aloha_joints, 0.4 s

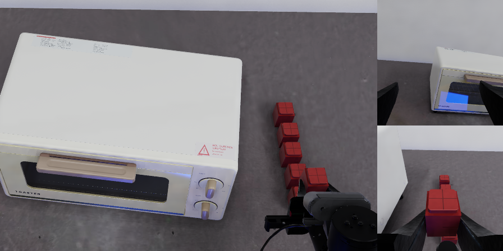R joints 5 73 31 22 5 3, 395 -282 155, 92 -1 -38, -1 -100 0, 31. L joints 2 16 23 -7 14 -11, 244 265 273, 97 -23 -4, -22 -95 20, 93. Camera -2 -6 921, 55 -10 -83, -5 -99 9
[0.029, 0.285, 0.394, -0.126, 0.245, -0.194, 0.99, 0.088, 1.271, 0.543, 0.392, 0.095, 0.050, 0.33]

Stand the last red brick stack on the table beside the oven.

[0.029, 0.285, 0.394, -0.126, 0.245, -0.194, 0.99, 0.020, 1.470, 0.396, 0.752, 0.040, 0.032, 0.00]
